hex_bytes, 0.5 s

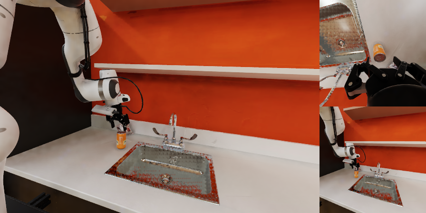R -225 285 779, 10 97 22, -90 0 43, 88. Camera 414, 1 17 98, 100 -6 0

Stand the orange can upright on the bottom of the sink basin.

8008077FF800800800000
